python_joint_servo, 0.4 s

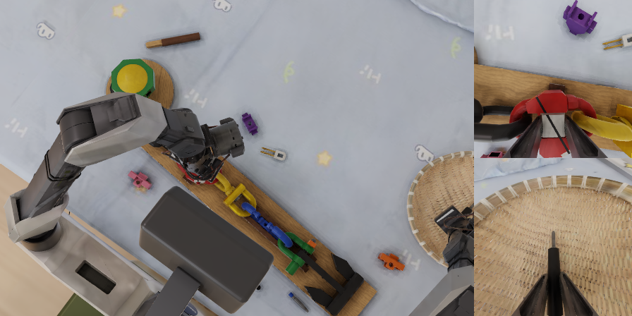R joints -8 123 -89 10 1 6, 506 -394 46, 44 -7 -89, -20 -98 -2, 16. L joints -36 113 -67 28 11 -40, 278 145 51, 0 0 -100, 8 -100 0, 27. Camera 167 -38 1190, 15 11 -98, 58 -82 0
right.servo_j([-0.138, 2.139, -1.546, 0.169, 0.012, 0.097])
right.gripper.move(0.016)
left.servo_j([-0.632, 1.973, -1.168, 0.482, 0.194, -0.698])
left.gripper.move(0.027)

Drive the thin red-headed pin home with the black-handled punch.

right.servo_j([-0.139, 2.113, -1.563, 0.191, 0.013, 0.096])
right.gripper.move(0.000)
left.gripper.move(0.000)
